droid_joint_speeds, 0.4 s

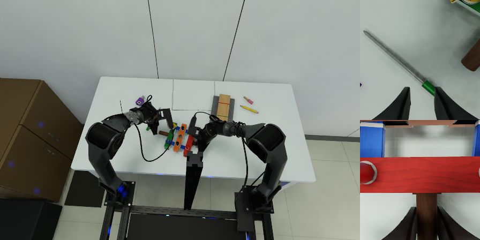R joints 42 106 -54 15 29 -46, 243 -49 28, 6 24 -97, 97 -25 -1, 20. L joints -25 100 -57 21 38 33, 340 188 79, 30 9 -95, -92 -24 -31, 25. Camera -179 21 1016, 49 3 -87, 4 -100 -1

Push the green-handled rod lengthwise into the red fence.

[0.00, 0.00, 0.00, 0.00, 0.00, 0.00, 1.00, 0.19, 0.16, -0.21, -0.30, -0.03, -0.24, 0.74]
